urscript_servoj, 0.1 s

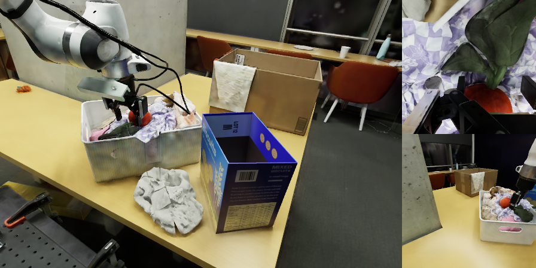R joints 0 24 9 -116 -5 149 -2, 634 105 167, 16 5 -99, -24 97 0, 71. Camera 174 -438 542, 74 43 -51, 54 -84 7
servoj([-0.0017, 0.4109, 0.1627, -2.0332, -0.0900, 2.6061, -0.0303])
rq_move(51)

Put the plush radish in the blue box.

servoj([0.0056, 0.4413, 0.1522, -2.0217, -0.1053, 2.6323, -0.0169])
